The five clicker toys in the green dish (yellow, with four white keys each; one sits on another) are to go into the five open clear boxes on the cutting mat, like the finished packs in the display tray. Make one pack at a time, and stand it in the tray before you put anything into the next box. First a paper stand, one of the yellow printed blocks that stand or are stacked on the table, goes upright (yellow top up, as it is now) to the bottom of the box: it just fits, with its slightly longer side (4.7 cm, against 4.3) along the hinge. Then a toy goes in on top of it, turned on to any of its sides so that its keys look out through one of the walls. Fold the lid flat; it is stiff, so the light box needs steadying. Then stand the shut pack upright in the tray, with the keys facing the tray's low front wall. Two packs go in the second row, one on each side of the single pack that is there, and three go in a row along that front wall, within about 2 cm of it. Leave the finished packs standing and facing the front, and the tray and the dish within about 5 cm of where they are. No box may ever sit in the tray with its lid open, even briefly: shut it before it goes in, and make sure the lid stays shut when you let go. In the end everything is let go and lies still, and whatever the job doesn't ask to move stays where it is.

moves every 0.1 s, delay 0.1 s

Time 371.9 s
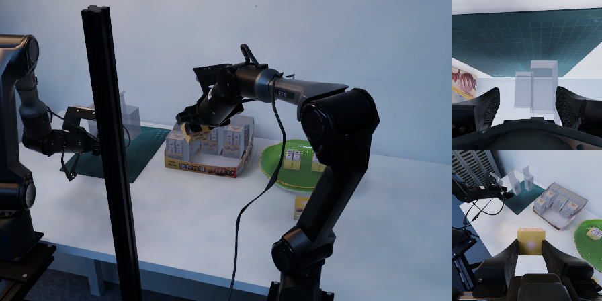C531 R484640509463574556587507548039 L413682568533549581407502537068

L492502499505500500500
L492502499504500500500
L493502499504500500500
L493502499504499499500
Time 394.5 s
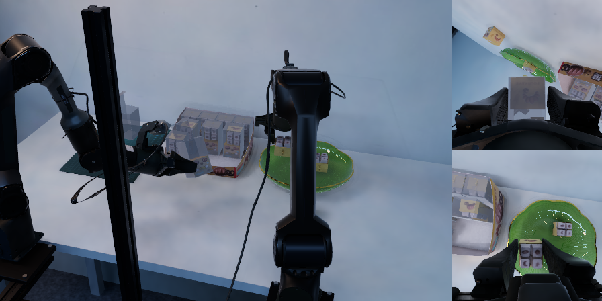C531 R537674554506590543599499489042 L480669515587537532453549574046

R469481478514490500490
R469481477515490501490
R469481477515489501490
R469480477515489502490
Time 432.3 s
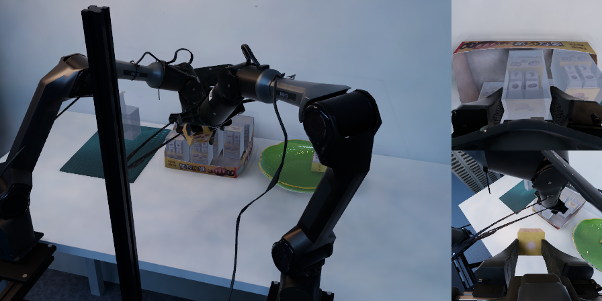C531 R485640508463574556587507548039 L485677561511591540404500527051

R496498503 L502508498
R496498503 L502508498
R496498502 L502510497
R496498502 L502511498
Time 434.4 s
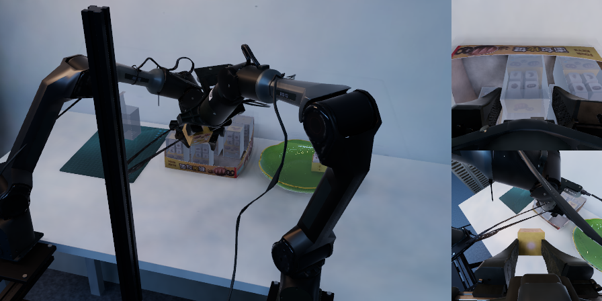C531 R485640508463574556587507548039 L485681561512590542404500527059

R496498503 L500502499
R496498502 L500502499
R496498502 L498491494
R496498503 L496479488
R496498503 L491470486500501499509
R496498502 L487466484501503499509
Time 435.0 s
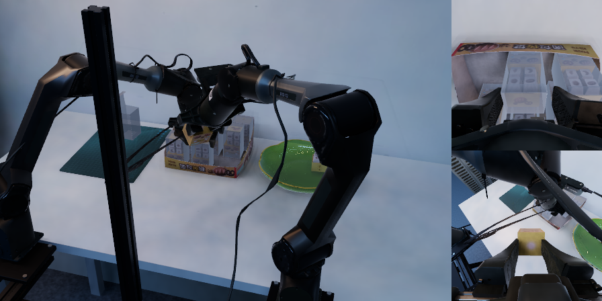C531 R485640508463574556587507548039 L484677560513590542404501527061

R496498503 L477476494504506496506
R496498503 L469486504506508493500
R496498502 L465494514509509490500
R496498503 L464495520511508489500
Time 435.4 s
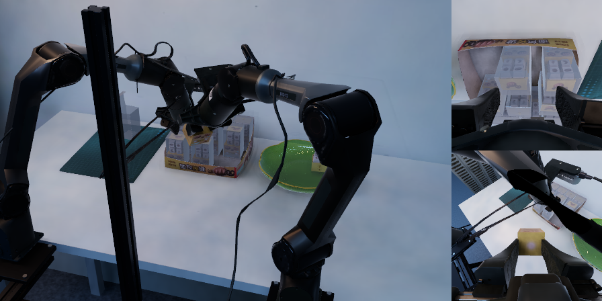C531 R485640508463574556587507548039 L477669558521587545406505533068

R496498503 L465496521513507489500
R496498502 L466496520514506489500
R496498502 L466499520514505491500
R496498503 L466501520514504492500
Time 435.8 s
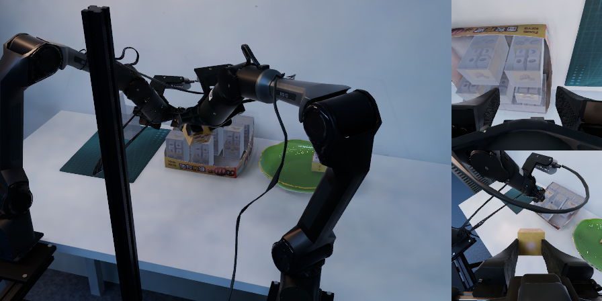C531 R485640508463574556587507548039 L464669565534577553409512541068

R496498502 L466504520514503494500
R496498502 L466506520513502495500
R496498503 L466508520513501496500
R496498502 L466510520513501497500
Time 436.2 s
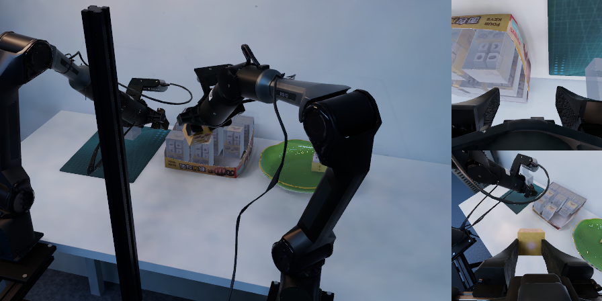C531 R485640508463574556587507548039 L452670572540567563411513544068

R496498502 L466514519512500499500
R496498503 L465518518511499499500
R496498503 L465520517510498500500
R496498502 L466520517510498500500
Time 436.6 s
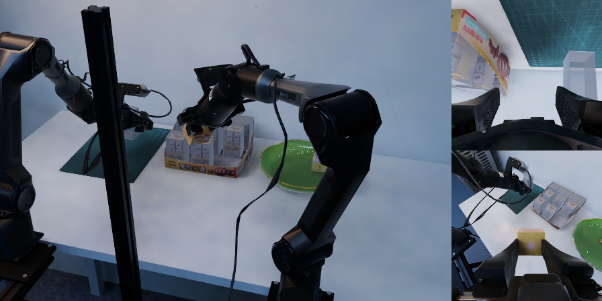C531 R485640508463574556587507548039 L441674578542557571411509545068

R496498502 L477514511507498500500
R496498503 L480513509506498500500
R496498502 L481513509506498501500
R495498502 L479514509506498501500
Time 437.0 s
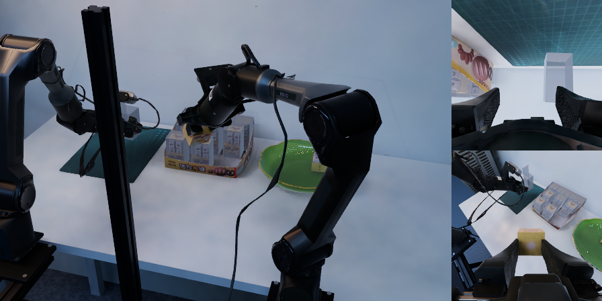C531 R485640508463574556587507548039 L433678583541550577410505544068

R496498502 L483512506504498501500
R496498503 L486510504503498500500
R496498503 L488510504503498500500
R496498502 L489510503
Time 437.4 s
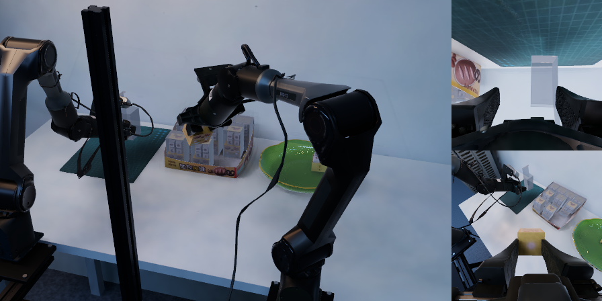C531 R485640508463574556587507548039 L429680585539546580410502543068

R496498502 L489510502502498501500
R496498503 L490509502
R496498503 L490509502502499501500
R496498502 L490509502
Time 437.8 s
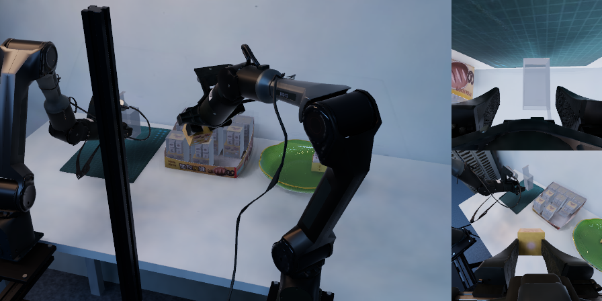C531 R485640508463574556587507548039 L426682587538544582409500542068

R496498502 L493507501
R496498503 L496506500
R496498503 L499504499
R496498502 L499504499
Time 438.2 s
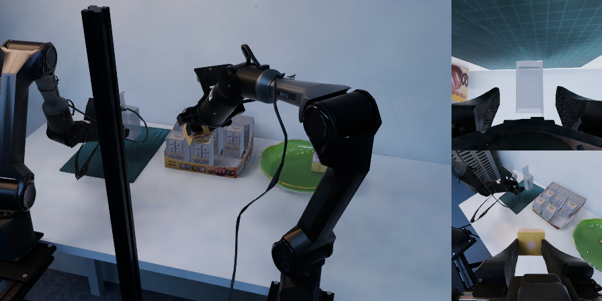C531 R485640508463574556587507548039 L424683588537543582409500541068

R496498502 L499504499
R496498503 L499504499
R496498502 L500504499
R496498502 L500503499
R496498502 L500503499
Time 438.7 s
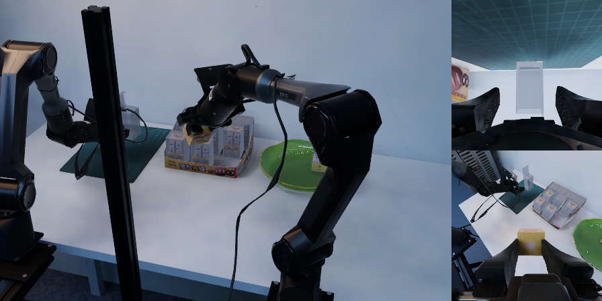C531 R485640508463574556587507548039 L424683588537543582409500541068

R496498502 L500502499
R496498502 L500502499
R496498502 L500503499
R496498502 L500502499
R496498502 L500502499
R497499502 L500502499
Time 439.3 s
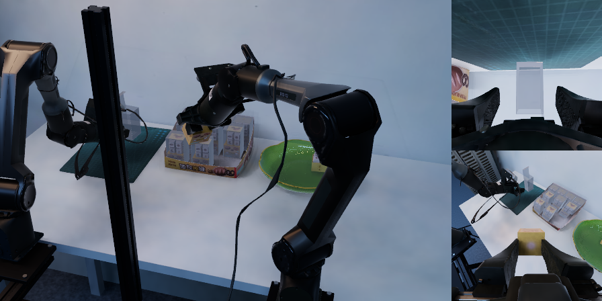C531 R484639508463574557587507548039 L424683588537543582409500541068

L500502499
L500502499
L500502499
L499502499
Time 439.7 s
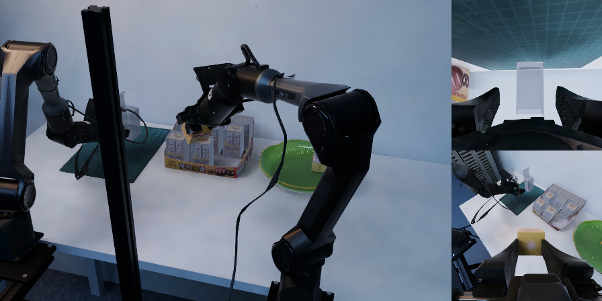C531 R484639509463573557587507549039 L424684588537543582409500541068

L499502499
hold
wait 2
L505506510500499500500
L509511521
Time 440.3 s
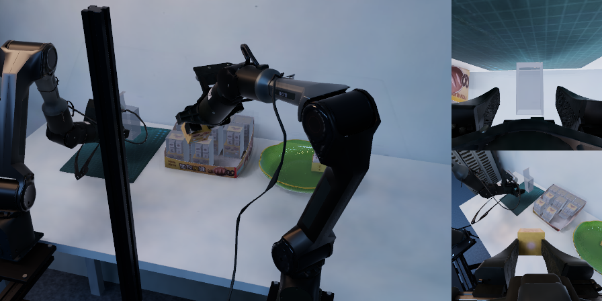C531 R484639509463573557587507549039 L424684588537543582409500541068

L513513530501498499500
L515513532
L513511525
L511509519
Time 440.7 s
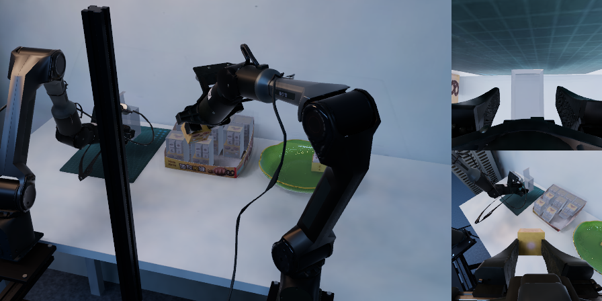C531 R484639509463573557587507549039 L427689596536542583408500540068

L508505513
L506503509
L504501505
L504500503
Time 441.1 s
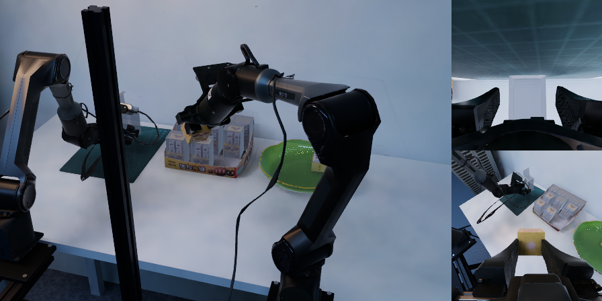C531 R484639509463573557587507549039 L428691600536542583408499540068

L504500502499500500493
L503499502499500499493
L503500501499499499486
L503500501499499499486
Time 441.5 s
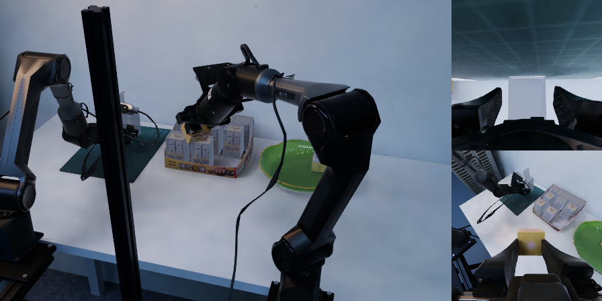C531 R484639509463573557587507549039 L428691601536542583408499540060

L503499501500500500486
L503500501500500500486
L503499501500500500486
L503499501500500499493
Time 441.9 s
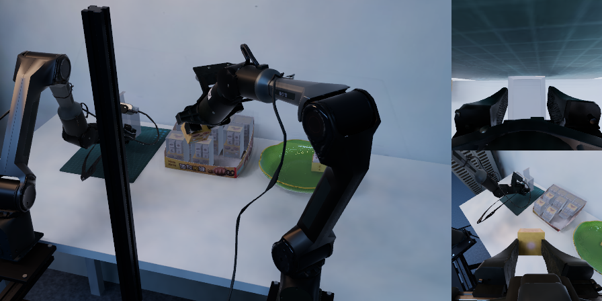C531 R484639509463573557587507549039 L428691601536542583408499540047

L504500501499500499493
L504487501500500500493
L504474500
L508465492500501502490
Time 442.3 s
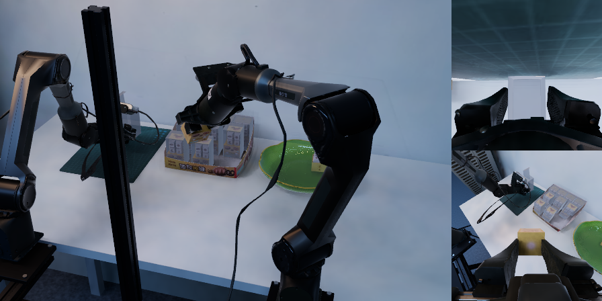C531 R484639509463573557587507549039 L428690601535543583408499540047

L513461484501502503490
L519469473501504505490
L520477468502505507490
L520481465502506508490
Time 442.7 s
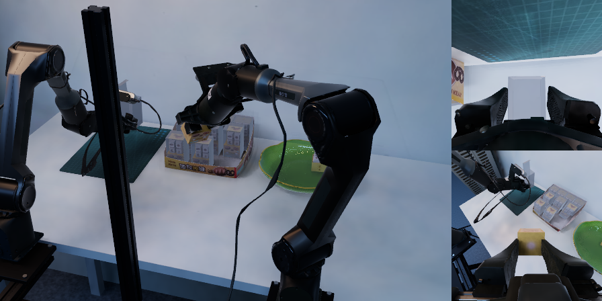C531 R484639509463573557587507549039 L432679595536543583410495542047

L520481465503506509490
L520480465504506509490
L520480465504506508490
L520481465504507508490
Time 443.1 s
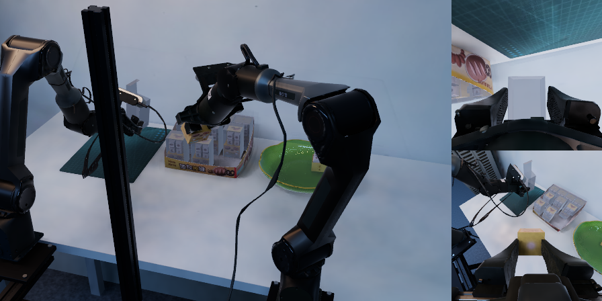C531 R484639509463573557587507549039 L438674584539543581415483549047

L520482465505507507490
L521483465505508507490
L521482465505508507490
L522481465506509507490
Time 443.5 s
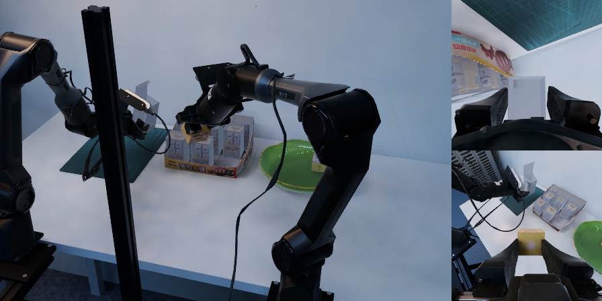C531 R484639509463573557587507549039 L444669572542543580422473556047

L522482465506509507490
L522485464506510506490
L521486464506510506490
L522486464506510506490
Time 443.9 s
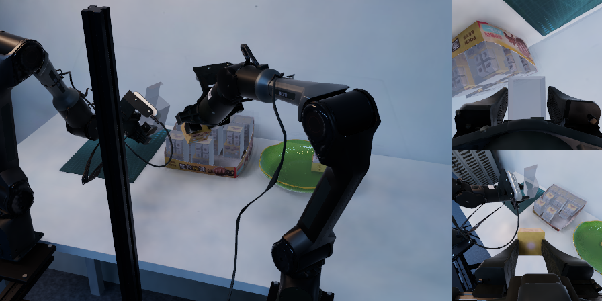C531 R484639509463573557587507549039 L451664560548541578432462562047

L523484464507511505490
L523484464507511505490
L523485464507511504490
L523485464507511504490
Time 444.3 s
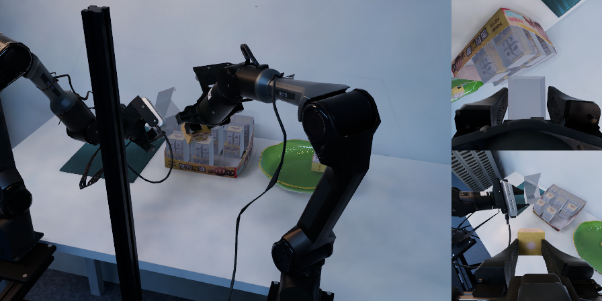C531 R484639509463573557587507549039 L458660549556539574444453568047

L522486465507511504490
L515489476505507502490
L513490479504507501490
L513490480504506501490
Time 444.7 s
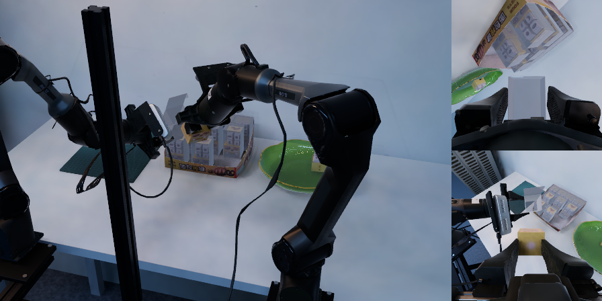C531 R484639509463573557587507549039 L465658539562537569455445570047

L514489479504507501490
L510491484503505500490
L508492486502504500490
L508493487502503500490
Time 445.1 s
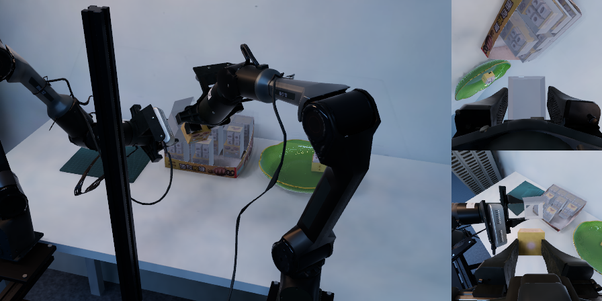C531 R484639509463573557587507549039 L468656533566535566461441571047

L507493488502503499490
L506493490501503499490
L506493491501503499490
L506493490501503499490
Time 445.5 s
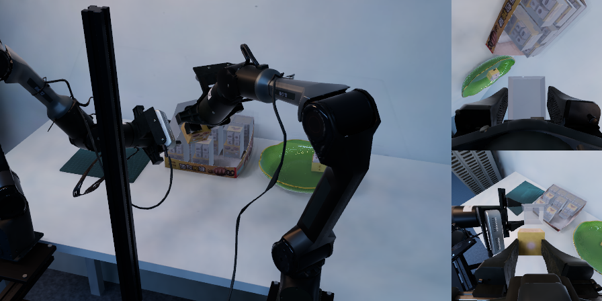C531 R484639509463573557587507549039 L470655530568535565464439570047

L507494490501503499490
L505494492
L503495495
L502495497
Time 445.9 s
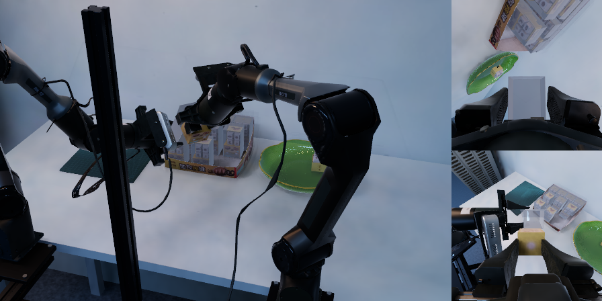C531 R484639509463573557587507549039 L472654528570534563467437571047

L502495497
L502495497
L502495498
L501495498
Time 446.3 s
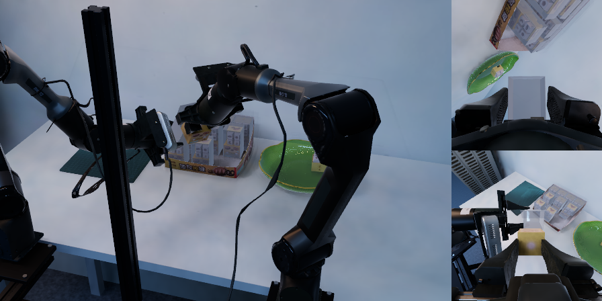C531 R484639509463573557587507549039 L472654528570534563467437571047

L501495498
L501495498
L501495498
L501495498
L501496498
L501497499
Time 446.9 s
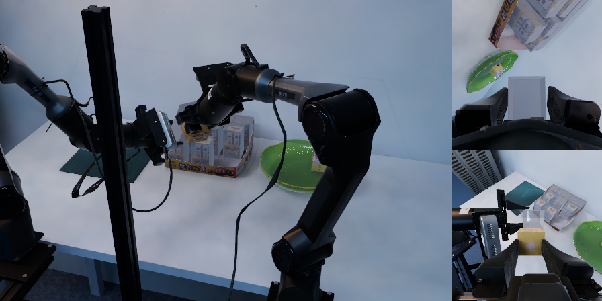C531 R484639509463573557587507549039 L472654527570534563467437571047

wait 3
R499499502
R498497504
R498497504
R498497505
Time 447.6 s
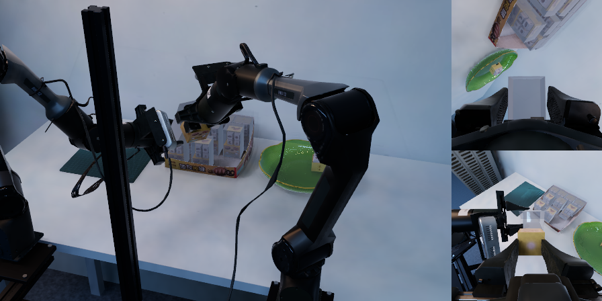C531 R483639510462573557587507549039 L472653527570533563466438571047

R498498505500500500490
R498498504
R498498505
R498497506
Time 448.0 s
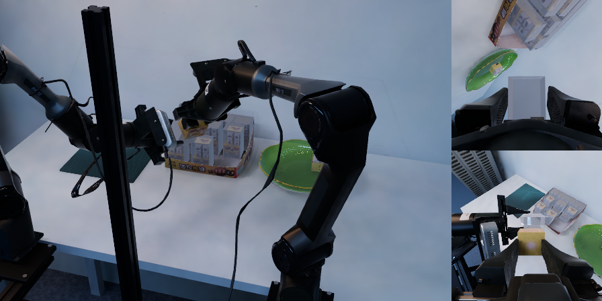C531 R482637511462572558587507549039 L472653527570533563466438571047

R499498504
R499498504
R499499504500501499490
R499500503
